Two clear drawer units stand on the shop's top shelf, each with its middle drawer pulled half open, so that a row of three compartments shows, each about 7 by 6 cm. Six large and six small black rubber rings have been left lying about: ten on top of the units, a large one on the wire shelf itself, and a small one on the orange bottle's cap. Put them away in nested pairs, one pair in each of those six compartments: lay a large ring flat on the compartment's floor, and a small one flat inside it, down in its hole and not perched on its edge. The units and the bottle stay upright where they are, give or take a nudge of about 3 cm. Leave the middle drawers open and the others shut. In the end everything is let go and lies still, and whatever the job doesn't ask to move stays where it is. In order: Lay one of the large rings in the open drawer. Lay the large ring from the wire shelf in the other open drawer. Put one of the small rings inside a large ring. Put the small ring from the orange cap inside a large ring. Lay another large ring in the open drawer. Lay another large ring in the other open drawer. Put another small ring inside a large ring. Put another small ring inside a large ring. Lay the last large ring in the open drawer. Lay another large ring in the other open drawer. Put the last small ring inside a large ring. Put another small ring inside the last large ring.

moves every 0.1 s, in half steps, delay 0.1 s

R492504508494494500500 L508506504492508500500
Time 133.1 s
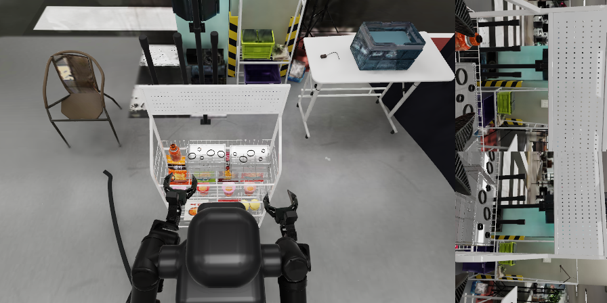C558 R572797384488507599599500513095e574781235 L457791402506504600600499494095e435796254

R485508517486490499500 L514510509486516501500
R477504529480486495500e590506536 L517504513482522503500e436500545
R470502535476482495500e610510555 L523510517476526505500e427502565
R460506542472478491500 L527510521471528511500
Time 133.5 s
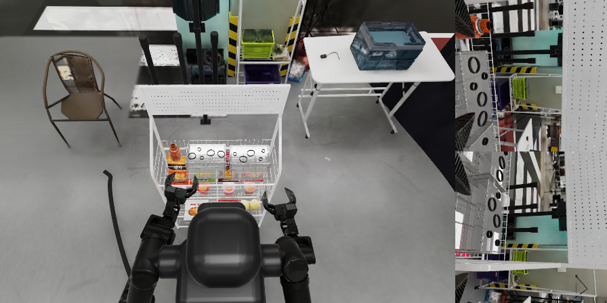C558 R568800387480520596598501520095e584783241 L461796403519517597598497481095e428796260

R462504548470482489500 L531510523467528511500
R460500554468488489500 L533510526467518513500
R457500558467492486500 L533512530467510515500
R451498560467500486500 L541514528463500512500
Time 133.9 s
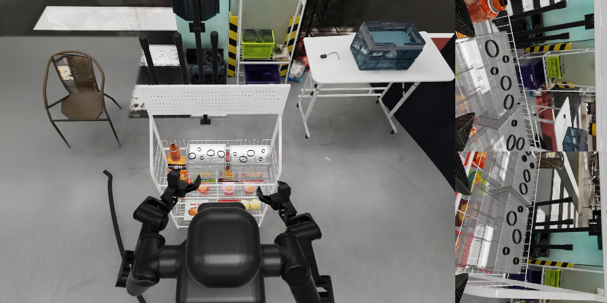C558 R560805395472546584595502530095e595791264 L468801407531543585594498466095e423798282

R453496564468508489500 L537516532463488514500
R447496562468516493500e467496703 L543514528465478510500
R461506560464524488500e480470681 L527528529459466514500e556462633
R462516554458530488500e482458665 L535528526455458512500e552458626
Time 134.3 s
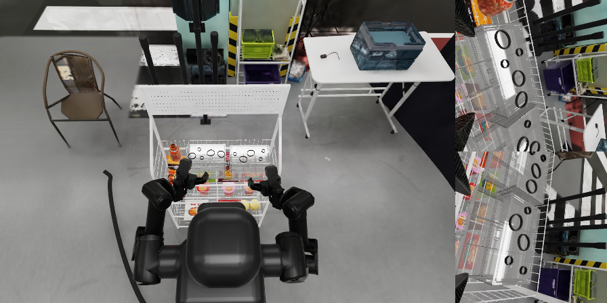C558 R551807406481564574597502524095e590796302 L475805412521563575597498475095e431796309

R459516556454534488500e523432665 L539526524451454512500e427402645
R466516550454534488500e559406653 L531528517452454510500e369358650
R482526537455532486500e578390634 L500548506449454516500e370340638
R505526518473520487500e551426574 L470556497461464516500e416382588
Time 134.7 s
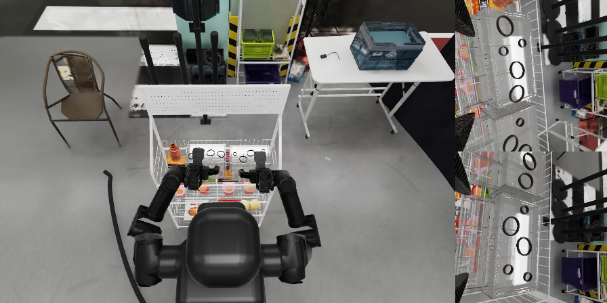C558 R544807413492577563600504508095e593789319 L486804416512573567599493490095e426787324

R506512506494504494500 L460540498479476515500e458436542
R498504498 L480514501494494508500
hold
hold
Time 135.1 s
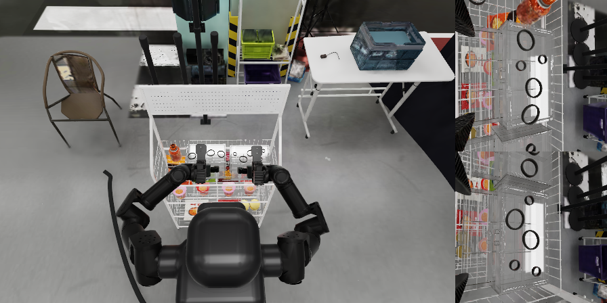C558 R544809415498582557600500503095e599781327 L481810416498582557600500503095e416774334

hold
hold
R492502508498500498460 L474500497500500500460
R481504513496500498460 L450502496498498500460
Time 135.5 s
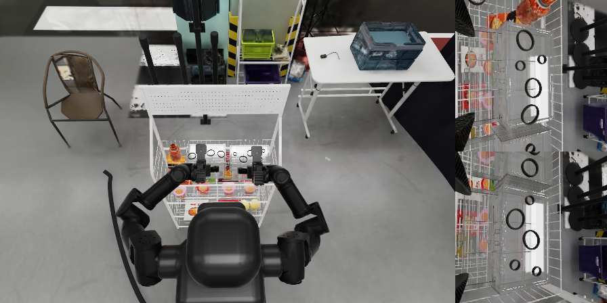C558 R544810415498582557600500503093e599780328 L480810416498582557600500503093e415773333

R459510526496500500460e486478539 L404504492496498500460
R446516538496500502460e480470547 L376504486496500500460e400448451
R438518547496498498460 L352502487496496502460e392436443
R430520551494498498469 L358500488496498500470
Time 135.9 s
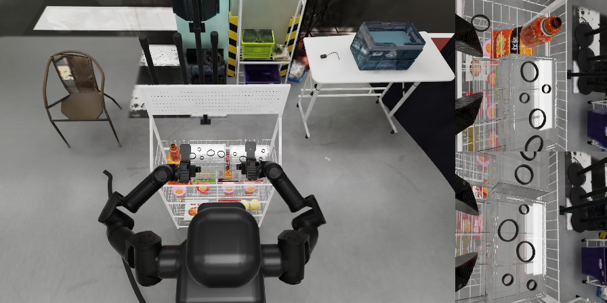C558 R536812421499583555600500503044e594777335 L460811414498584555600500504043e401767326

R424518553494498500482 L380512489496500500482
R427518555494500500493e437462555 L390526491496498502493
R430520553494500500500e440454553 L438574497494498500500
R436518553494500498500 L468612505494496500500
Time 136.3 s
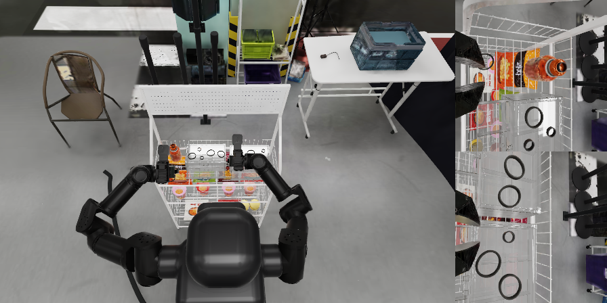C558 R521816432498586552600500504021e581772345 L437815413498585553600500504020e389759317

R444516544 L498636500492500500500
R454512538496500498500 L498634502492498500500
R471510525 L500600500494498500500
R479504517e481466519 L498568498
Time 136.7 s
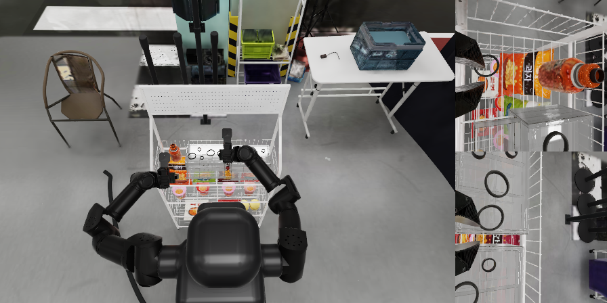C558 R509819440498587549600500505020e569764353 L435841414497587549600500505019e392766316

R492504508e495476512 L500530500
R502500506 L500512498
R504502502
hold
